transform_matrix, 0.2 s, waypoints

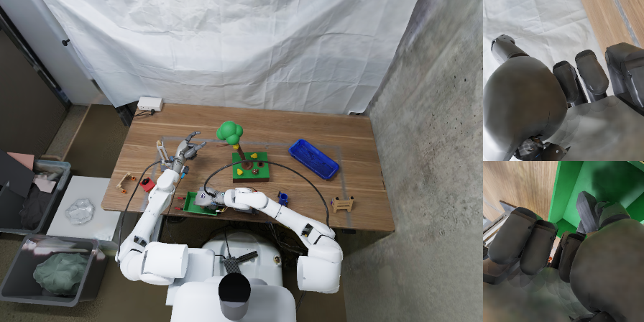R 348 204 57, 20 9 -97, -30 -94 -15, 17, tips -26 -153 232, -25 -177 233, -7 -141 131, 15 -145 126, 32 -144 125. L 634 241 200, 46 -89 4, 81 40 -42, 95, tips -60 109 237, -62 219 236, -17 134 146, 1 139 144, 16 149 121. Camera -128 5 1299, 51 3 -86, 8 -100 2
right matrix: 0.932 -0.301 0.205 0.348 -0.324 -0.942 0.090 0.204 0.166 -0.150 -0.975 0.057; gripper: 0.017; thumb: -0.026 -0.153 0.232; index: -0.025 -0.177 0.233; middle: -0.007 -0.141 0.131; ring: 0.015 -0.145 0.126; little: 0.032 -0.144 0.125
left matrix: -0.359 0.814 0.457 0.634 -0.221 0.401 -0.889 0.241 -0.907 -0.420 0.036 0.200; gripper: 0.095; thumb: -0.060 0.109 0.237; index: -0.062 0.219 0.236; middle: -0.017 0.134 0.146; ring: 0.001 0.139 0.144; little: 0.016 0.149 0.121

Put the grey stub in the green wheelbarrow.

right matrix: 0.933 -0.300 0.201 0.347 -0.322 -0.943 0.088 0.204 0.163 -0.147 -0.976 0.048; gripper: 0.000; thumb: -0.027 -0.153 0.232
left matrix: -0.359 0.814 0.456 0.634 -0.221 0.401 -0.889 0.241 -0.907 -0.420 0.036 0.200
